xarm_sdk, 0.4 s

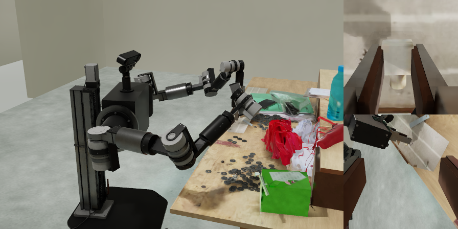R 645 -127 232, 11 90 -42, 35 -43 -83, 42. L 640 204 43, -1 0 -100, -21 -98 0, 15. Base. Head -18 22. Camera 568 -1862 802, -13 93 -34, 99 14 0
right.set_servo_cartesian([645.2, -127.0, 232.4, -116.7, -21.3, 3.4])
right.set_gripper_position(479)
left.set_servo_cartesian([639.8, 204.3, 42.8, 179.9, 0.3, -11.9])
left.set_gripper_position(169)
base.move(0.0, 0.0, 0.0)
head.move(-17.9, 21.9)

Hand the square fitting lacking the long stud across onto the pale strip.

right.set_servo_cartesian([645.7, -176.4, 144.2, -144.5, -30.4, 27.3])
right.set_gripper_position(476)
left.set_servo_cartesian([639.7, 204.3, 43.0, 179.9, 0.3, -11.9])
left.set_gripper_position(128)
head.move(-17.8, 22.0)
